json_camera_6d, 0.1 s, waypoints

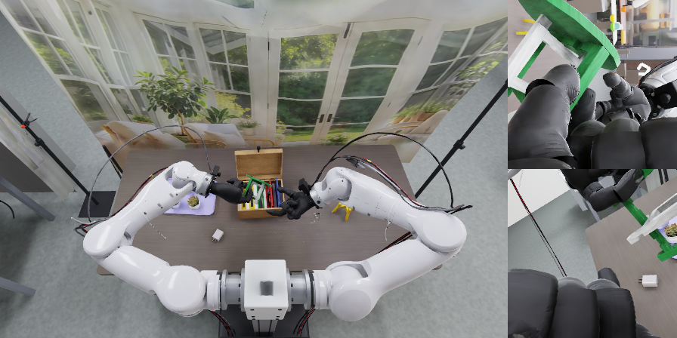R 69 113 1056, -76 -32 57, 42 -91 4, 66, tips -12 -101 203, -4 -187 199, -2 -123 118, 10 -123 107, 24 -120 99. L -20 75 1091, 64 -6 77, 75 29 -60, 7, tips -12 131 192, -16 148 189, -28 122 116, -12 121 111, 6 120 103. Camera 1365, -2 -57 -82
{"right": {"position": [0.069, 0.113, 1.056], "rotation": [-0.505, -0.271, -0.819, 0.416, -0.908, 0.044], "gripper": 0.066, "thumb": [-0.012, -0.101, 0.203], "index": [-0.004, -0.187, 0.199], "middle": [-0.002, -0.123, 0.118], "ring": [0.010, -0.123, 0.107], "little": [0.024, -0.120, 0.099]}, "left": {"position": [-0.020, 0.075, 1.091], "rotation": [0.184, -0.955, -0.232, 0.749, 0.289, -0.597], "gripper": 0.007, "thumb": [-0.012, 0.131, 0.192], "index": [-0.016, 0.148, 0.189], "middle": [-0.028, 0.122, 0.116], "ring": [-0.012, 0.121, 0.111], "little": [0.006, 0.120, 0.103]}}

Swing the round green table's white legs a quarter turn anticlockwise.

{"right": {"position": [0.020, 0.130, 1.050], "rotation": [-0.524, -0.262, -0.810, 0.395, -0.918, 0.042], "gripper": 0.068, "thumb": [-0.012, -0.101, 0.202], "index": [-0.003, -0.187, 0.199], "middle": [-0.002, -0.123, 0.118], "ring": [0.010, -0.123, 0.107], "little": [0.024, -0.120, 0.099]}, "left": {"position": [-0.020, 0.076, 1.092], "rotation": [0.196, -0.955, -0.225, 0.746, 0.294, -0.597], "gripper": 0.000, "thumb": [-0.013, 0.131, 0.192], "index": [-0.016, 0.148, 0.189], "middle": [-0.028, 0.122, 0.116], "ring": [-0.012, 0.121, 0.111], "little": [0.006, 0.120, 0.104]}}
